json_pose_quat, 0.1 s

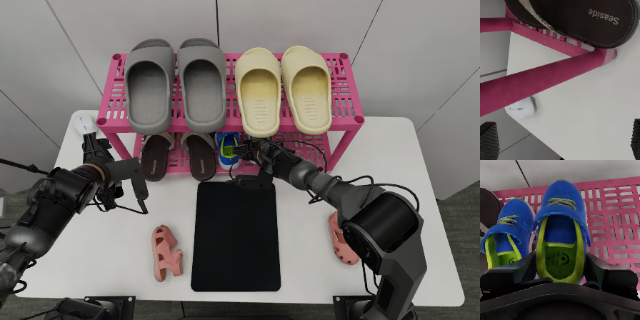R 430 -68 117, 59 10 -80, 0 -99 -12, 57. L 314 286 240, 60 11 -79, -77 -20 -61, 79. Camera 2 -3 866, 46 -1 -89, 0 -100 1
{"right": {"position": [0.430, -0.068, 0.117], "rotation": [0.057, -0.948, 0.017, -0.312], "gripper": 0.057}, "left": {"position": [0.314, 0.286, 0.240], "rotation": [0.242, -0.743, 0.585, -0.216], "gripper": 0.079}}

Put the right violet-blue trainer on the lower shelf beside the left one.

{"right": {"position": [0.429, -0.064, 0.111], "rotation": [0.056, -0.948, 0.008, -0.312], "gripper": 0.017}, "left": {"gripper": 0.081}}
